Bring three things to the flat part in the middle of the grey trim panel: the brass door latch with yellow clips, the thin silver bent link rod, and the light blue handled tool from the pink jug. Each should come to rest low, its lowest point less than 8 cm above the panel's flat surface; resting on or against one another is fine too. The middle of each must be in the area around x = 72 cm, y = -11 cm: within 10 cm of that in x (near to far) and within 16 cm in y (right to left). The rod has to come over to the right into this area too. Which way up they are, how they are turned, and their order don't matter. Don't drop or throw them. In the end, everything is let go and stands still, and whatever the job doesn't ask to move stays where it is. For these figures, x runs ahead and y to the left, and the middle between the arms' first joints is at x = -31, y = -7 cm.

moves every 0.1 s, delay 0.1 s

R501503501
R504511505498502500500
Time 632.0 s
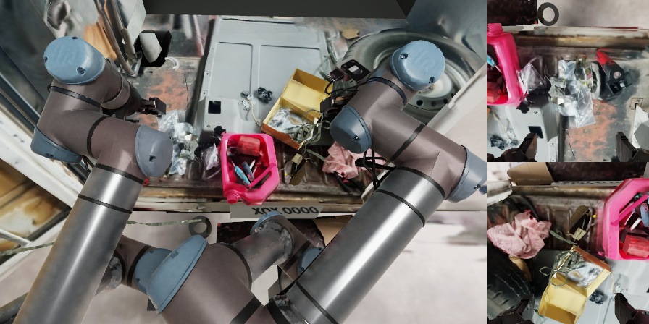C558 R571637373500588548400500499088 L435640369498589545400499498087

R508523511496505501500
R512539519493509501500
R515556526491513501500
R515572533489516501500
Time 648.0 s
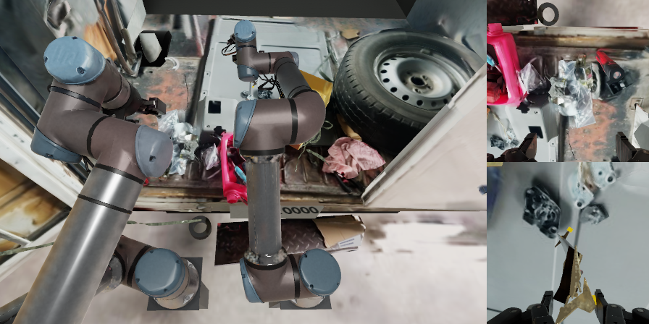C558 R510701506508584554401515493049 L435640369498589545400499498087

hold
hold
hold
hold
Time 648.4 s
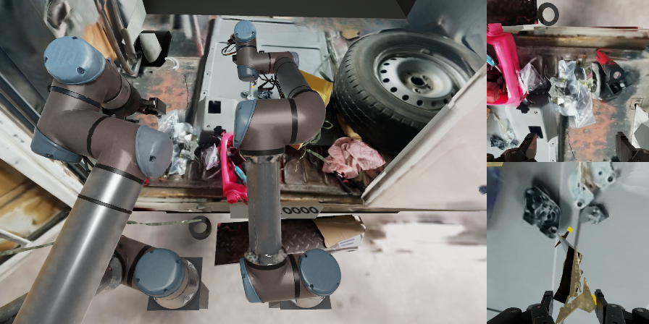C558 R510701506508584554401515493049 L435640369498589545400499498087

hold
hold
hold
hold
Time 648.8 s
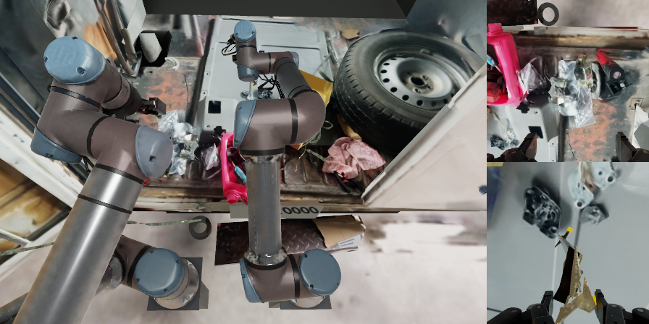C558 R510701506508584554401515493049 L435640369498589545400499498087

hold
hold
hold
hold
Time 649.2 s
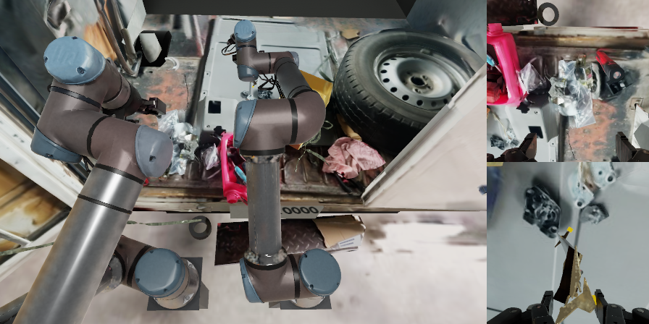C558 R510701506508584554401515493049 L435640369498589545400499498087

hold
hold
hold
hold
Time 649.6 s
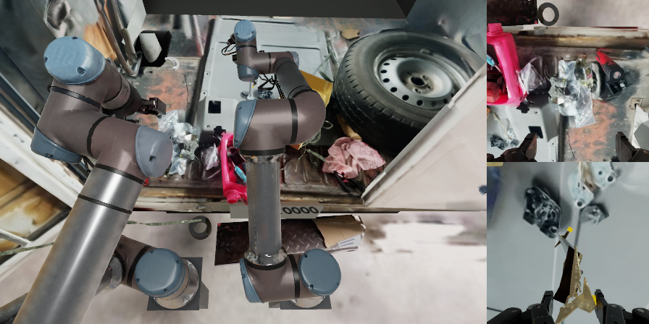C558 R510701506508584554401515493049 L435640369498589545400499498087

hold
hold
hold
hold
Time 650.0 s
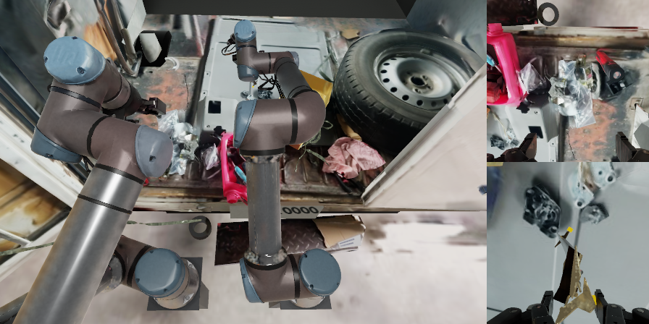C558 R510701506508584554401515493049 L435640369498589545400499498087

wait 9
R499504505
R499508509502500500490
R498510512
R497510516503500501490
R496508520503500501490
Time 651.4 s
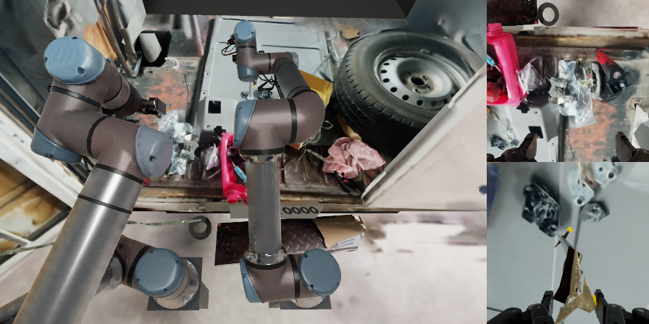C558 R510703508508583555401515493049 L435640369498589545400499498087

R496505522503500501490
R495504524503500501490
R496503523503500500490
R496504523504500500490
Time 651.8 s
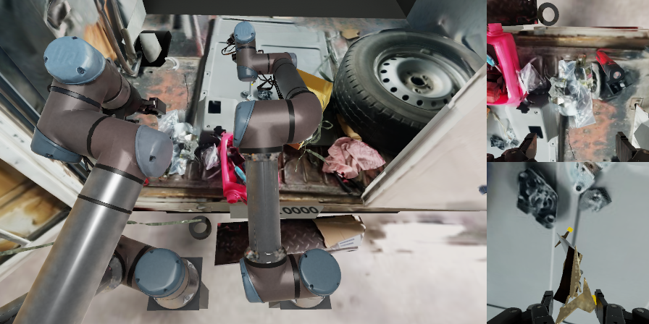C558 R509703513508582557401514493049 L435640369498589545400499498087

R495505523504500501490
R495506524505500501490
R495506525506500501490
R496505521505500501490
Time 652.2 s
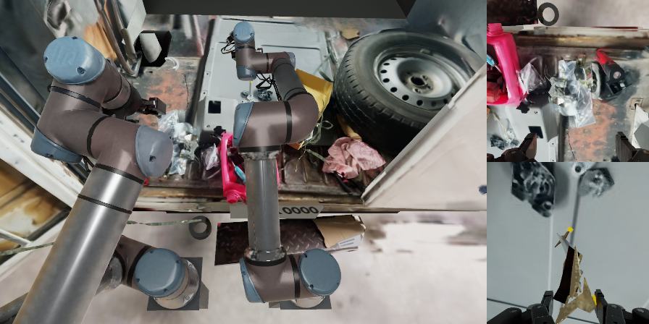C558 R508704519507580560401514494049 L435640369498589545400499498087

R496506521505500501490
R496506521505500501490
R495508522505500501490
R495509523505500501490
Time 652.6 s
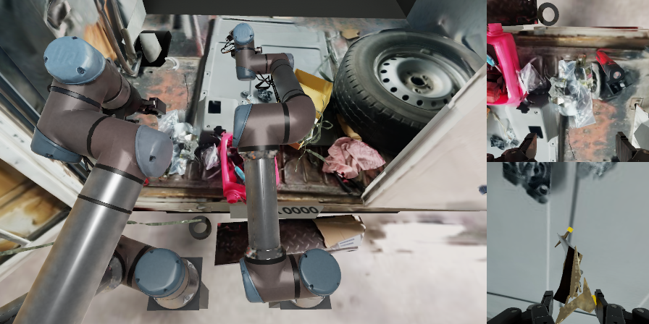C558 R507705524507577564401514494049 L435640369498589545400499498087

R496509518504500501490
R496511517504500501490
R496514517503500501490
R496516518503500501490
